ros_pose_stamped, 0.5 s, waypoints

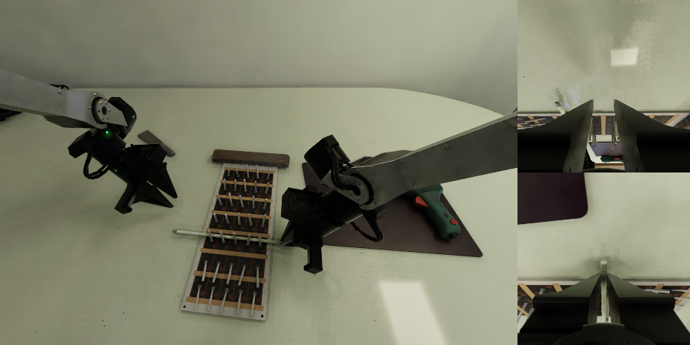R 276 -55 21, 6 50 -87, -99 11 -1, 6. L 367 190 37, -5 -50 -86, 99 -11 1, 24. Camera 30 1 476, 69 -1 -72, 0 -100 1
right_pose: {position: {x: 0.2762, y: -0.0549, z: 0.0212}, orientation: {x: -0.645, y: 0.719, z: 0.170, w: 0.195}}
right_gripper: {position: 0.0057}
left_pose: {position: {x: 0.3674, y: 0.1900, z: 0.0365}, orientation: {x: 0.720, y: 0.643, z: -0.192, w: 0.176}}
left_gripper: {position: 0.0238}

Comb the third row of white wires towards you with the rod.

right_pose: {position: {x: 0.2549, y: -0.0550, z: 0.0404}, orientation: {x: -0.646, y: 0.719, z: 0.171, w: 0.190}}
right_gripper: {position: 0.0000}
left_pose: {position: {x: 0.3673, y: 0.1900, z: 0.0365}, orientation: {x: 0.720, y: 0.643, z: -0.192, w: 0.176}}
left_gripper: {position: 0.0248}
